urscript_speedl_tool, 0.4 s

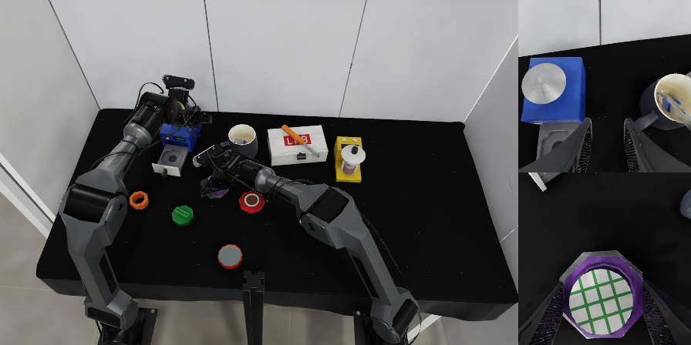R -123 933 629, -34 85 40, 76 0 65, 60. L -177 770 728, 17 78 60, 97 -4 -23, 26. Camera 961, 0 81 58, 100 0 0

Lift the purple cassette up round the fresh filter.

speedl(in_tool([0.014, 0.001, -0.024, 0.00, 0.00, 0.00]), a=5) # right
rq_move(122) # right
speedl(in_tool([0.000, 0.000, 0.000, 0.00, 0.00, 0.00]), a=5) # left
rq_move(188) # left
